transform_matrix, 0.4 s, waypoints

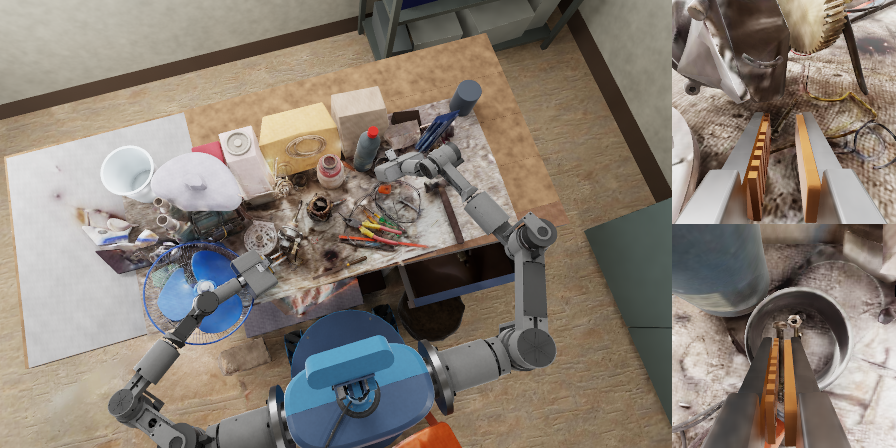R 623 -303 69, 45 15 -88, 18 -98 -8, 2. L 433 120 24, 34 -84 -41, -93 -37 -1, 12. Camera 175 3 1348, 23 -7 -97, -28 -96 0
right matrix: 0.875 0.180 0.449 0.623 0.123 -0.980 0.154 -0.303 0.468 -0.080 -0.880 0.069; gripper: 0.002
left matrix: 0.146 -0.928 0.343 0.433 -0.384 -0.373 -0.845 0.120 0.912 -0.008 -0.411 0.024; gripper: 0.012

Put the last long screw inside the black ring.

right matrix: 0.875 0.185 0.448 0.624 0.126 -0.979 0.157 -0.306 0.468 -0.081 -0.880 0.069; gripper: 0.000
left matrix: 0.149 -0.931 0.333 0.437 -0.379 -0.365 -0.851 0.115 0.913 0.001 -0.407 0.022
